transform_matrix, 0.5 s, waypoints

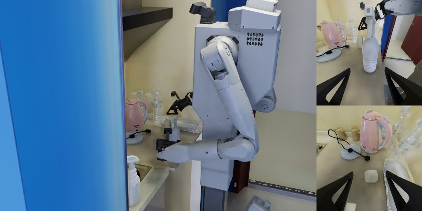R 403 -306 176, 82 8 -56, 9 -100 0, 83. L 279 26 117, 17 -97 -17, -98 -18 0, 87. Camera -316 1677 984, 35 -87 -34, -93 -38 0
right matrix: 0.559 0.093 0.824 0.403 0.049 -0.996 0.079 -0.306 0.828 -0.004 -0.561 0.176; gripper: 0.083
left matrix: 0.034 -0.984 0.175 0.279 -0.167 -0.178 -0.970 0.026 0.985 0.003 -0.170 0.117; gripper: 0.087

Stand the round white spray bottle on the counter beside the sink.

right matrix: 0.566 0.109 0.817 0.405 0.060 -0.994 0.090 -0.312 0.822 -0.002 -0.569 0.121; gripper: 0.082
left matrix: 0.011 -0.998 0.059 0.286 -0.170 -0.060 -0.984 -0.025 0.985 0.001 -0.170 0.099; gripper: 0.088
